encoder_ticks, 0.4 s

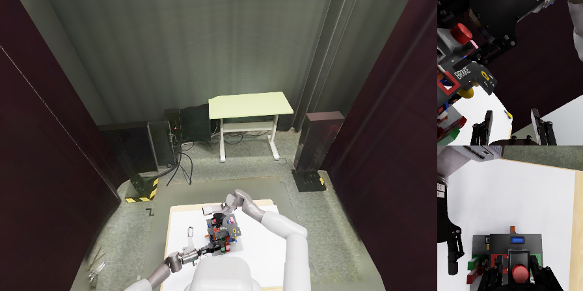R joints 69 24 -84 -73 22 28 60, 452 26 216, -7 48 -87, 99 15 0, 40. L joints -12 46 58 -92 -81 5 -39, 330 -5 208, 27 -96 0, -56 -16 81, 60. Camera -55 -9 1386, 71 -2 -71, -6 -100 -3
2838,2315,1097,1223,2293,2368,2733,40,1915,2566,2707,1002,1124,2108,1600,60

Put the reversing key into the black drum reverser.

2853,2333,1102,1213,2294,2370,2751,41,1915,2566,2707,1002,1124,2108,1600,59
